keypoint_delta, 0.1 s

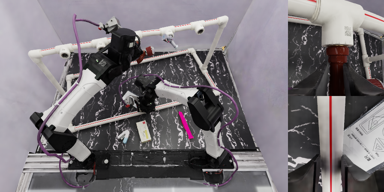R 7 825 391, -35 93 -10, -26 1 97, 25. L -39 467 513, 9 32 94, 81 -58 11, 19. Camera 852, -1 86 51, 100 1 0

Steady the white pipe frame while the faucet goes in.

R500502499492499523505498475 L512497496462522498490493500
